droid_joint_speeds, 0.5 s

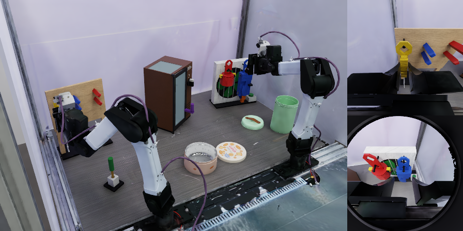R joints -17 87 64 8 -6 -1, 464 -429 242, 95 -18 -26, -18 -98 0, 58. L joints 33 101 53 60 29 -5, 467 515 239, 98 8 17, 8 -100 0, 19. Camera -624 606 853, 75 -40 -52, -47 -88 0

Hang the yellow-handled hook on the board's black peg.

[0.00, 0.00, 0.00, 0.00, 0.00, 0.00, 0.34, 0.01, 0.01, 0.00, 0.01, 0.01, 0.00, 1.00]
